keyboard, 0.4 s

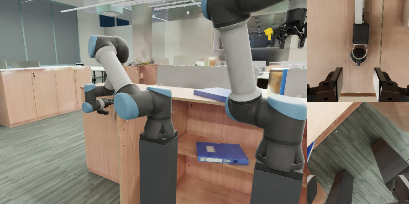R 620 -39 943, -3 100 0, 28 1 -96, 85. L -299 339 1555, 52 0 85, -85 0 52, 35. Camera 678, 0 22 97, 100 0 0

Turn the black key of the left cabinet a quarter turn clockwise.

L> d5 r1 w8 x18
